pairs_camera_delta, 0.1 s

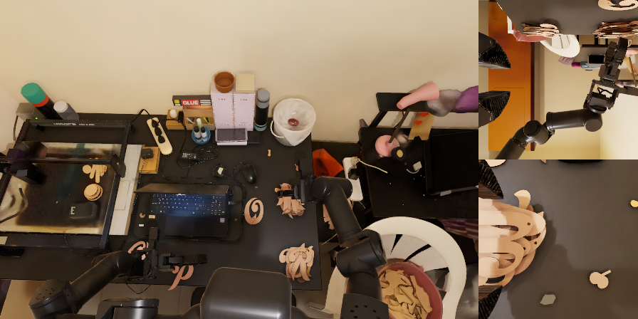R 235 159 1359, -14 20 97, 99 2 13, 100. L -129 359 1096, 100 -8 3, -1 -43 -90, 28. Camera 1344, -1 -43 -90

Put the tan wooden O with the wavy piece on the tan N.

R: position x=+2 y=-5 z=-9 rotation rx=+0.1 ry=+0.0 rz=+0.1 grip=+1 | L: position x=+0 y=+0 z=+0 rotation rx=+0.0 ry=-0.1 rz=+0.0 grip=+1
